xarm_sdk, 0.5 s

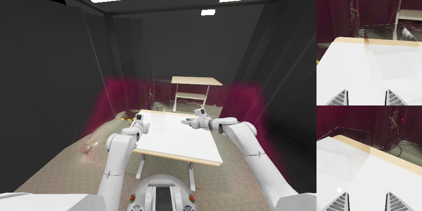R 478 -192 173, 76 40 -52, 47 -88 1, 49. L 443 133 166, 85 -6 -53, -7 -100 0, 50. Base. Camera -116 27 664, 87 0 -50, 0 -100 0
right.set_servo_cartesian([478.3, -192.0, 173.3, 179.4, -59.0, 28.5])
right.set_gripper_position(350)
left.set_servo_cartesian([442.8, 133.5, 166.2, 179.9, -58.2, -4.1])
left.set_gripper_position(354)
base.move(0.0, 0.0, 0.0)

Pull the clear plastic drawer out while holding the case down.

right.set_servo_cartesian([478.3, -192.0, 173.2, 179.5, -58.8, 28.4])
right.set_gripper_position(354)
left.set_servo_cartesian([442.8, 133.4, 166.2, 179.7, -58.3, -4.0])
left.set_gripper_position(351)
base.move(10.2, -0.7, 0.1)
